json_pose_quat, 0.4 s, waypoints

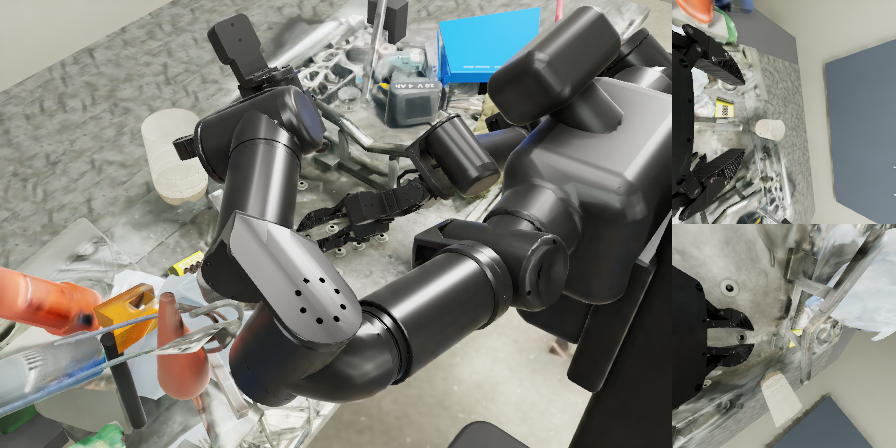R 432 63 45, 72 42 -56, 69 -39 60, 24. L 474 217 360, 80 -14 -59, -17 -99 0, 105. Camera -197 774 1005, 44 -56 -70, -78 -62 0
{"right": {"position": [0.432, 0.063, 0.045], "rotation": [0.067, 0.691, 0.548, 0.466], "gripper": 0.024}, "left": {"position": [0.474, 0.217, 0.360], "rotation": [0.039, 0.887, -0.073, 0.454], "gripper": 0.105}}

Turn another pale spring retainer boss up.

{"right": {"position": [0.433, 0.062, 0.046], "rotation": [0.262, 0.378, 0.797, 0.391], "gripper": 0.012}}
